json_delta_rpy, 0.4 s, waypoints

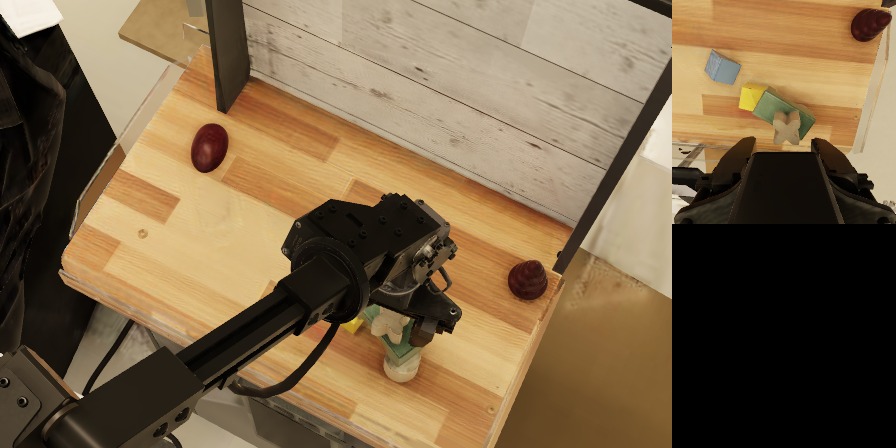R 229 -64 107, -3 0 -100, 9 -100 0, 44. Camera 6 -139 864, 33 17 -93, 47 -88 0

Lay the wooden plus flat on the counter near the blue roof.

{"arm": {"position": {"x": 3.6, "y": -2.6, "z": 0.0}, "rotation": {"roll": -0.2, "pitch": -1.4, "yaw": 0.3}, "grip": 0.84}}
